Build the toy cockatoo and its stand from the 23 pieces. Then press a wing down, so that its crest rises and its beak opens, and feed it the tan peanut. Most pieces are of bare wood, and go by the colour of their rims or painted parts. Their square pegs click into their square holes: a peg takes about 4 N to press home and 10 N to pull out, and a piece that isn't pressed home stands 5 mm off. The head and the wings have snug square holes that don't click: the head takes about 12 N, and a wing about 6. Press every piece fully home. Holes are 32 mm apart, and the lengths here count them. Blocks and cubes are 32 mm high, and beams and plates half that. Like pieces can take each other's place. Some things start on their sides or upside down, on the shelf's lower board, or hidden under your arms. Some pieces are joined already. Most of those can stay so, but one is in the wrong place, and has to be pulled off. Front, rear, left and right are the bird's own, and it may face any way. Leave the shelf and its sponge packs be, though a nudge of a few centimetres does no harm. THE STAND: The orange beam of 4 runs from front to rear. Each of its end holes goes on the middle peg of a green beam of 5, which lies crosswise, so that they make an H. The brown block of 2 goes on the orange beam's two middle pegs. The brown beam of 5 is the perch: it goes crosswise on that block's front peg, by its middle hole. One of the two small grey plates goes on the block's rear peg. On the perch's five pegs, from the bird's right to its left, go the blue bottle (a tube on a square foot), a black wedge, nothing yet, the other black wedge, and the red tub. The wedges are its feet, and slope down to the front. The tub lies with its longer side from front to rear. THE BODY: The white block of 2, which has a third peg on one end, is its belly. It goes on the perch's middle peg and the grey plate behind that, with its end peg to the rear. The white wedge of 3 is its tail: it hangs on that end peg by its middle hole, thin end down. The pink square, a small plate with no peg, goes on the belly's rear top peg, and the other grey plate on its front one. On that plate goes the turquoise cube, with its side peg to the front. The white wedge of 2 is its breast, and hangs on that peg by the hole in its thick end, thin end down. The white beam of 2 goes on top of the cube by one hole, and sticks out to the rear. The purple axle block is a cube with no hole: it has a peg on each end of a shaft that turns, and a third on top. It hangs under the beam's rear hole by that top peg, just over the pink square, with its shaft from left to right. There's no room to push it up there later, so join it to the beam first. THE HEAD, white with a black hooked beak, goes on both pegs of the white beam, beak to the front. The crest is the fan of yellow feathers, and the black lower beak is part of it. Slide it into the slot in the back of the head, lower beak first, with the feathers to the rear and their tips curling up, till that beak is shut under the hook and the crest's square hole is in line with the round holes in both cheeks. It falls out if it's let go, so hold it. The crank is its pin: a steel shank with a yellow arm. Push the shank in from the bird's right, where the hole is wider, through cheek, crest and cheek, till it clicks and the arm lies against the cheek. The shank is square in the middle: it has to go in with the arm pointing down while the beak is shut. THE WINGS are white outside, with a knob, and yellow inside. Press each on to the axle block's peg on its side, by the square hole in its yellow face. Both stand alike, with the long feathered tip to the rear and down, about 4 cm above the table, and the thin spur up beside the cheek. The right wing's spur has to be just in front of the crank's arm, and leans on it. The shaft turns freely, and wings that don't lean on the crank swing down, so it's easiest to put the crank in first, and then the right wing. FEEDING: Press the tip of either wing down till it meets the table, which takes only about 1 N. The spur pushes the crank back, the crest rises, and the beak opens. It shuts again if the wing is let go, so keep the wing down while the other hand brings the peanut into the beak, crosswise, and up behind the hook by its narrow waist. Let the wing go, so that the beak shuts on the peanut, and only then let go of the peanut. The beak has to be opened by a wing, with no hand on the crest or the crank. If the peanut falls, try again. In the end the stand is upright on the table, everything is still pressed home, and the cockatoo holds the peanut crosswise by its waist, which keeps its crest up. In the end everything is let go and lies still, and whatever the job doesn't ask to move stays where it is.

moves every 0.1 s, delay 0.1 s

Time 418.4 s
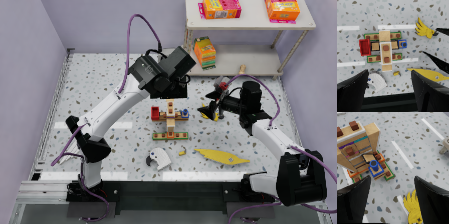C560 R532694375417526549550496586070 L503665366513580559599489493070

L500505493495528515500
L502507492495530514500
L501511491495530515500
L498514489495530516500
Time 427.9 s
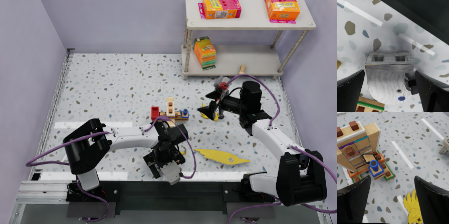C560 R532694375417526549550496586070 L492735325512596476413499451083

L505502502
L505502502
L504502502
L504502501
L504502501
L504502501
L505501502
L505501502
L504501501
L504501501
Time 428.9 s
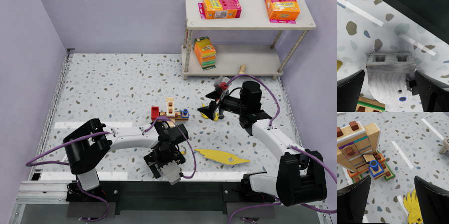C560 R532694375417526549550496586070 L493735325512596477413499451083

L504501501
L503501501
L503501501
L503501501
L503501501
L503501501
L503501501
L502501501
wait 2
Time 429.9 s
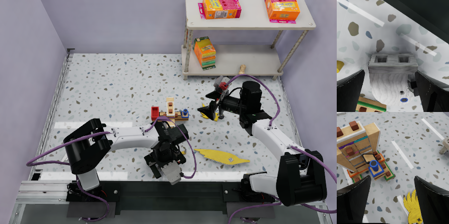C560 R532694375417526549550496586070 L493735325513596477413500451083

L501500501500501500460
L501500501500501500460
L501500501500501500460
L501500501500501500460
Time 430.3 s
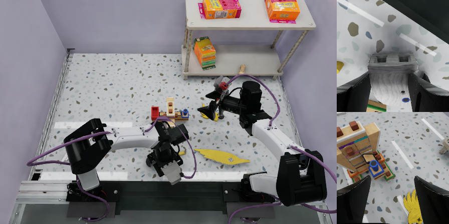C560 R532694375417526549550496586070 L493735325513596477413500451056

L501500501500500500460
L501500501500500500460
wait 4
L500489500
L500478500
L500464501501498500490
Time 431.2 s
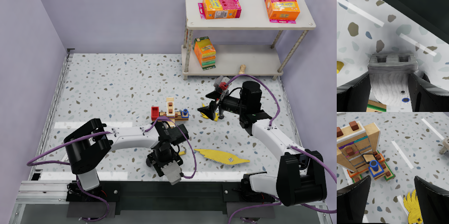C560 R532694375417526549550496586070 L493735325513596476413499451056

L502451503501496499490
L501442504502494498490
L500437507503488498490
L498436510503482498490
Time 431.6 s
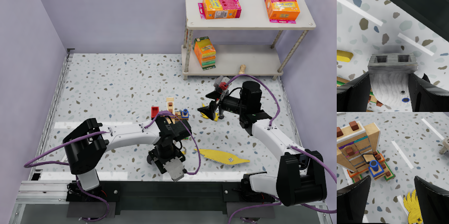C560 R532694375417526549550496586070 L495726326513596476414499449056

L495449509503482499490
L493455511503478499490
L492459514504475500490
L494457519505471498490
